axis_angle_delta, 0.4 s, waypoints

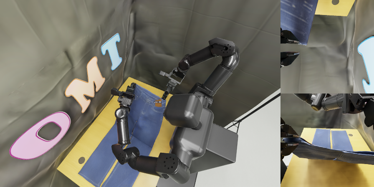R 224 -212 459, 14 75 -65, 0 -65 -76, 9. L 485 -207 461, 21 -93 -31, 0 -32 95, 17. Camera 118 365 1309, 27 -50 -82, -88 -48 0

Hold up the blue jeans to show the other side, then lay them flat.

right position: 0.0 -2.7 -2.4; rotation: -1.00 0.03 -0.02 4.8; gripper: 0.0
left position: -0.3 2.9 0.1; rotation: 0.98 -0.08 0.20 2.3; gripper: 4.5
